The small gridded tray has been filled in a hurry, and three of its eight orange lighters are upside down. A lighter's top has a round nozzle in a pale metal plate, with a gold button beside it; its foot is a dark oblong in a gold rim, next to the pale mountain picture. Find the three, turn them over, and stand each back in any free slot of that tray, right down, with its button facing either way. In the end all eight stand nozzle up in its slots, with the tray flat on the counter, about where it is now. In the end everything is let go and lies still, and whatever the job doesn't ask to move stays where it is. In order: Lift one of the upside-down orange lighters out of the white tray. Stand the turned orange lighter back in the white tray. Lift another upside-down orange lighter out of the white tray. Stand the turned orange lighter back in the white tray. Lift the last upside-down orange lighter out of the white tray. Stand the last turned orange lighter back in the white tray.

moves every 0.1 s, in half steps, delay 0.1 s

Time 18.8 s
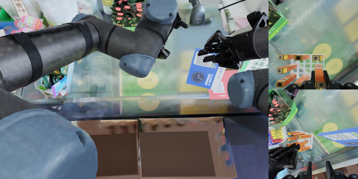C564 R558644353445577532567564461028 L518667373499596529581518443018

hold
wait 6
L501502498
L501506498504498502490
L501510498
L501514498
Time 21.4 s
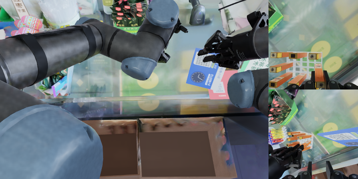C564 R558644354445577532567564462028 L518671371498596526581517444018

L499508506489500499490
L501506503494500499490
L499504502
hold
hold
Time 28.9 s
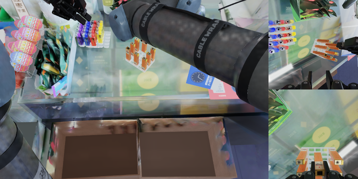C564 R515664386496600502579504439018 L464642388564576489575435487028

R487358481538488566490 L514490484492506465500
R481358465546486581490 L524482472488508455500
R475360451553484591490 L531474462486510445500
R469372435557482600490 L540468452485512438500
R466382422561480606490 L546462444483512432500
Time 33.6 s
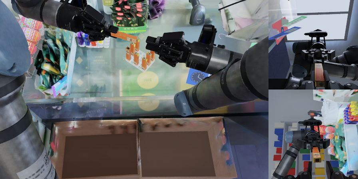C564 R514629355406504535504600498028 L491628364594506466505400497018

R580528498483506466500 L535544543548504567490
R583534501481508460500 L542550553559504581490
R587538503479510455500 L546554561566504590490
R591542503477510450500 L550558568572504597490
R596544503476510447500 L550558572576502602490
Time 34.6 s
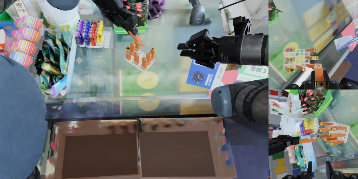C564 R541639356423552537546585476028 L504645379547588493572457445018

R575532500479508455500 L529546538534500545490
R562524500481508460500 L527560528522500528490
R551520500485506466500 L524570520512500517490
R536514499488504474500 L524578515507500508490
R524508500491504481500 L523586513
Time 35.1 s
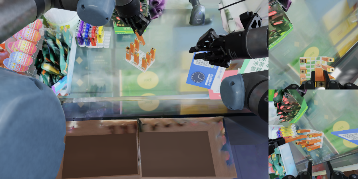C564 R551644356439572534562570465028 L508652384527596509578484440018

R513504500495502487500 L522584510
R506502501497502492500 L520582509
L516568508
L513556506
L509538504
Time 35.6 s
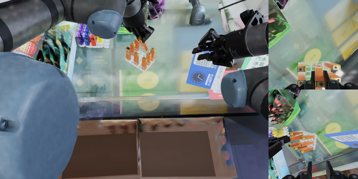C564 R554645356444577532567564462028 L512663385526596510578485439018

L505526503
L504516502
L501510503
L499508502
L499506502
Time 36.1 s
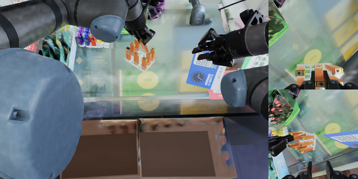C564 R554645356445577532567564462028 L513667386526596510578485439018

L499504502
hold
hold
hold
hold
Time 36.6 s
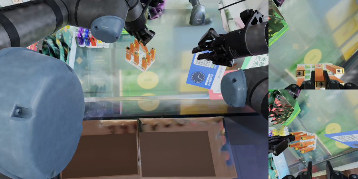C564 R553645356445577532567564462028 L512667386526596510578485439018

hold
L500504500501500503490
L501508498502500505490
L501512498
L502516496
L502516496
L500516496
L497512496
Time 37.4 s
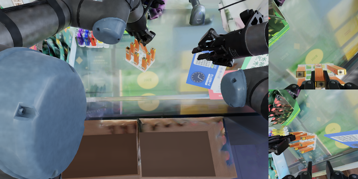C564 R554645356445577532567564462028 L512669386524596511578487439018

L495512497
L493510497
L490508498
L488508497
L488506497
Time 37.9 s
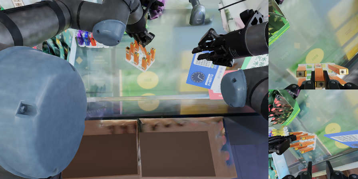C564 R554645356445577532567564462028 L512670386524597511579488439018

L490506498
L493504497499500502490
L498504499497500505490
L502506501496500509490
L506508501496500514490
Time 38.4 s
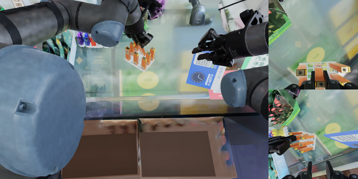C564 R554645356445577532567564462028 L510671386523597511579488439018

L511510501494500517490
L509508500496500514490
L507506499496500509490
L504504500497500505490
hold
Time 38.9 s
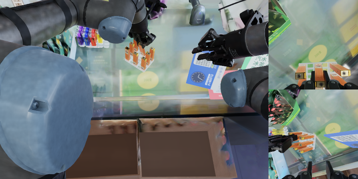C564 R554645356445577532567564462028 L511672386516598509579492440018

hold
hold
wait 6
L502500501498500504490
L505502503497500507490
L511504505493500514490
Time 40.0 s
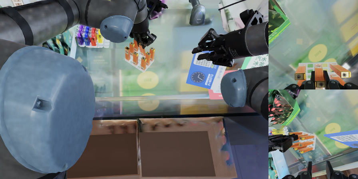C564 R554645356445577532567564462028 L512672386515599508579493440018

L514506507493498521490
L518506508492498523490
L518506508491498524490
L516504508492498523490
L514504507493500519490
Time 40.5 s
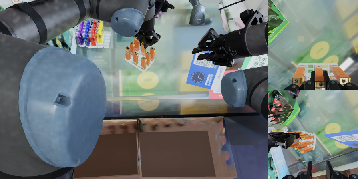C564 R554645356445577532567564462028 L514673387505600504580498440018

L509502504494500513514
R500498500 L505500503497500507510
L504500502498500504510
R500500500 L502500501499500502510
L502492501500500500509
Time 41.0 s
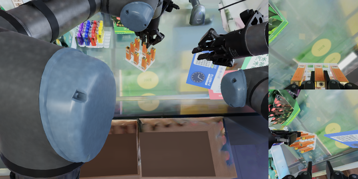C564 R554645356445577532567564462028 L515674387499600501580502441025

L499484502
L497462501
L493440501
R489502506497500496500 L471412502498496495500
R475502511494502493500 L448392502496492489500
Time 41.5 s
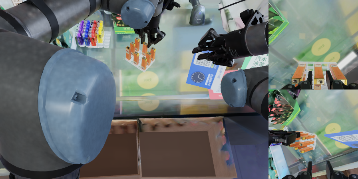C564 R554645356445577532567564462028 L515671387498600501580502441028

R441504528488504483500 L411380502491484476500
R413506541481506474500 L379372503486476463500
R373514560474508461500 L349376502480466449500
R343522572467512452500 L326384500474458437500
R316534582463514443500 L315404500471452429500
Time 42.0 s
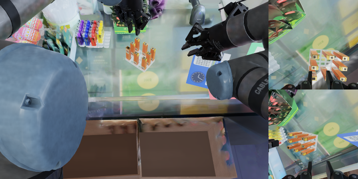C564 R544646361453584527572554456028 L501654388512599495585487449028

R300544588460514439500 L309422502469448424500
R301554586461514438500 L323444501472450427500
R305560583462514440500 L335462503475452431500
R329560573467512447500 L369476503480462444500
R352558561471510453500 L397484503485470456500
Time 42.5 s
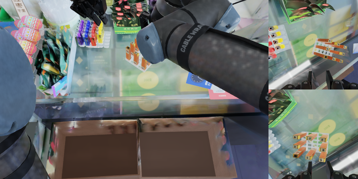C564 R515652374482598511579520443028 L474644388549586487583450476028

R394548543480506467500 L433490502491480472500
R429540529486504478500 L458494500495488482500
R459528516493502488500 L478498501498492490500
R479518508494502493500 L488498501498496495500
R489510504 L494500499
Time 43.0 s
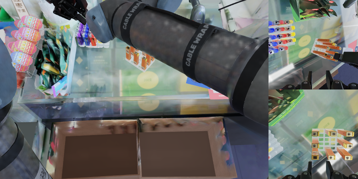C564 R500658381499600501579502439028 L465642388562578489576437487028

R495506502
R497504501
hold
hold
hold
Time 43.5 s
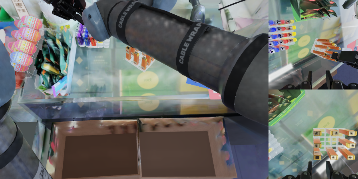C564 R499660381500600500579500438028 L464642388563577489576436488028

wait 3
R500504500
R500510500
R500526500502502501500
R499540502
R499554502
R499564502
R500566500
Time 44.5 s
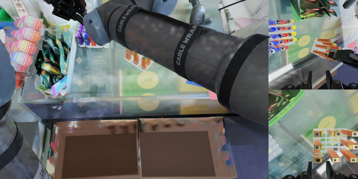C564 R499664381500600500578500438028 L464642388563577489576436488028

R500566500
R500556500
R500546500
R501530498
R501518498
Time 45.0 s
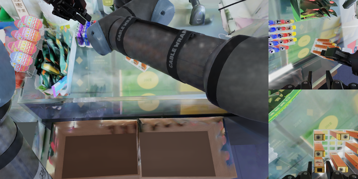C564 R499673381500600500578500438028 L464642388563577489576436488028

R501510498500500500471
R500504500500500500471 L500498500
R500502500500500500471 L500500500
R500502500
R500494500500500500481
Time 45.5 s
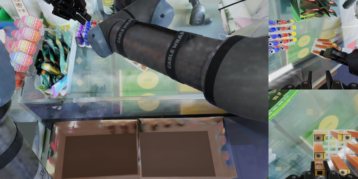C564 R499674381500600500578500438018 L464642388563577489576436488028

R500488500500500500481
R500468500500500500481
R500450500
R499422502502500505490
R499402502507500510490
R497384501513496524490 L501500498499502493500
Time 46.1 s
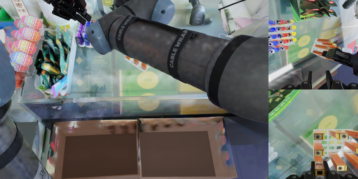C564 R499670381500600500578500438018 L464642388563577489576436488028

R498370499519494535490 L503498499498504486500
R499362493528490553490 L509494491495506473500
R500356485538488566490 L514490484490506464500
R502358472546484581490 L524484472488508455500
R503360460553482591490 L531476462485510447500
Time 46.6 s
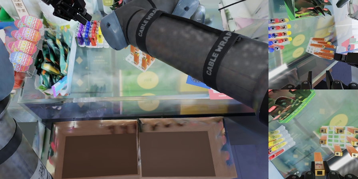C564 R498652381479597511578523441018 L465641387570570486569429487028

R507372446557480600490 L541468451484512440500
R510382436561478606490 L547462442483512432500
R512402426562478608490 L552458436482512430500
R517420417564478609490 L554454432481512427500
R518440414562480604490 L554454432481512432500
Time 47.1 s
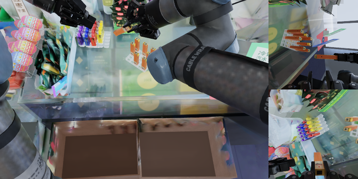C564 R498636375438573529560568459018 L470637380585547477546412490028

R520460410558480602490 L553454434482510434500
R521472413555480594490 L548458441485510442500
R523480413552482588490 L542462447486508449500
R521486422543484573490 L535472459490506460500
R521492432536486561490 L526478468492504470500
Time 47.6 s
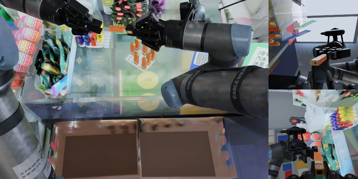C564 R499629367412530537525595484018 L478630370594514469513401497028

R516498446524490542490 L516488479494502480500
R512500466517492525490 L510494489497502488500
R507500481509496513490 L505498494498502495500
R504500491504498506490
R502498496
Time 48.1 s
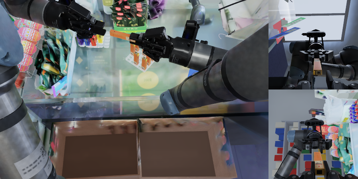C564 R501628359406501534501600499018 L481627366594501467501400500028

hold
hold
hold
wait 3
L507500499
L516498494
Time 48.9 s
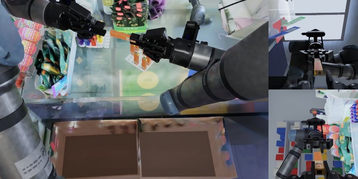C564 R502628358406500533500600499018 L481628366594500466500400500028

L534498489
L548498483
L553496481
L556496480
L543496485
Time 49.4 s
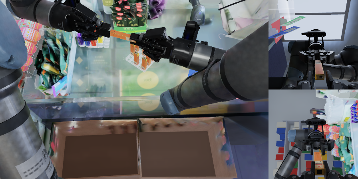C564 R502628358406500533500600499018 L486628364594500466500400500028

L529498489
L517496492500498500472
L509496495500498500472
L505496498500500500472
hold
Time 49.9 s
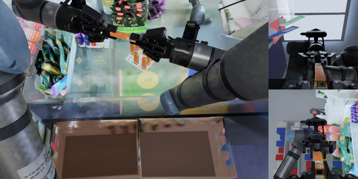C564 R502628358406500534500600500018 L491628363594500467500400500023

R500500500500500500514 L502498501500500500481
R500500500500500500510 L500496500500500500482
R511500496500500500510 L500498500500500500482
R521502492500500500510
R545502484500500500509
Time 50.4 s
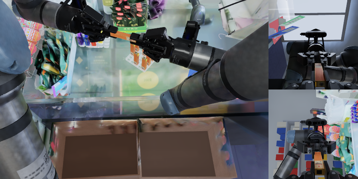C564 R502628358406500534500600500019 L491627363594500467500400500018

R567502478
R584504475498500495500 L499504502505500504490
R596506474496502489500 L500508504508500511490
R591512481492502483500 L499518511518502524490
R583518488490504478500 L501526516525502536490
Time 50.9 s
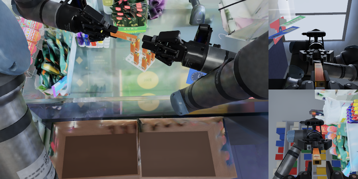C564 R512628355406502534502600499028 L491628363594502467502400499018

R577524496487506472500 L502536525537504553490
R572528503483508466500 L503544532548504567490
R574534508482508458500 L501552540558504580490
R577538510479510455500 L500558547566504590490
R582542509477510450500 L500560553571504595490
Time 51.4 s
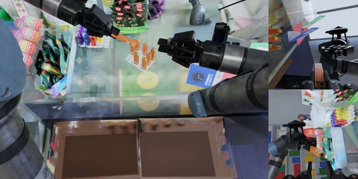C564 R523632355409519536517598492028 L491633366588535467529407479018

R586544509476510447500 L498562556573504598490
R589546508474510446500 L497558558572504597490
R589546508475510444500 L497554558571502595490
R585544507474510446500 L497548554564502585490
R581540507476510447500 L498542547558502575490
